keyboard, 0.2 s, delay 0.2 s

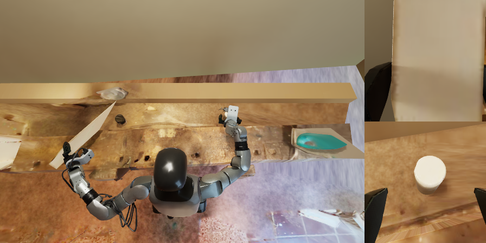R 251 986 415, 14 73 67, 98 0 -21, 80. L -552 897 217, -54 33 78, 0 92 -40, 74. Camera 1045, -1 93 37, 100 1 0

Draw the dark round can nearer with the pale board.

L> d15 f10 w19 i1 e3 l3 x19
